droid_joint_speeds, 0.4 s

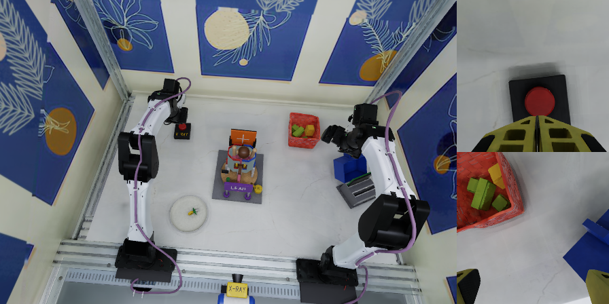R joints -5 95 85 -51 -2 20, 415 -340 184, 48 -2 -88, -38 -91 -18, 79. L joints -2 131 115 -49 1 0, 551 279 87, 42 -3 -91, -6 -100 0, 0. Camera -119 40 946, 52 2 -85, 7 -100 2

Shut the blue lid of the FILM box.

[-0.02, 0.23, 0.18, -0.22, 0.32, 0.58, 0.14, 0.00, 0.00, 0.00, 0.00, 0.00, 0.00, 1.00]
